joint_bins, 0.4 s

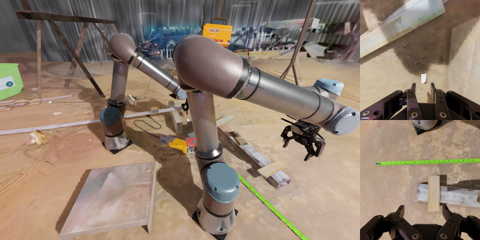R joints 45 -102 123 -110 -90 -20, 360 -534 192, 0 0 -100, 41 91 0, 87. L joints 49 -73 112 -128 -74 -90, 535 170 84, 18 21 -96, -76 65 0, 36. Camera -363 -475 670, 66 55 -51, 64 -77 0

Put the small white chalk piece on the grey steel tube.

128 128 128 128 128 128 255 128 128 128 128 128 128 106
